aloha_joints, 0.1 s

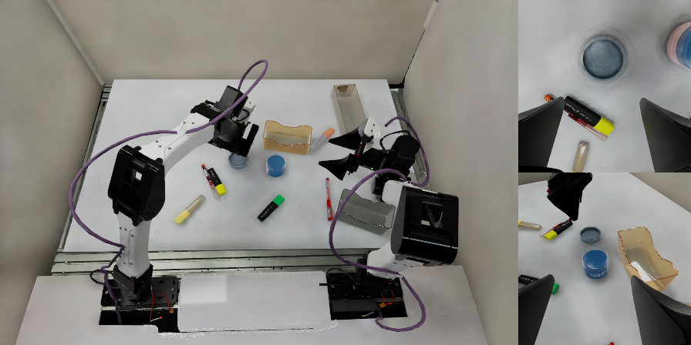R joints -14 86 31 54 -78 1, 333 -219 191, 45 89 -1, 89 -45 -2, 81. L joints -34 117 99 -44 -3 -5, 404 54 110, 43 -21 -88, -45 -89 0, 80. Camera -179 -1 951, 51 -2 -86, -3 -100 1
[-0.589, 2.039, 1.725, -0.760, -0.046, -0.093, 0.98, -0.253, 1.498, 0.548, 0.945, -1.357, 0.016, 0.99]

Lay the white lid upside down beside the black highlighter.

done
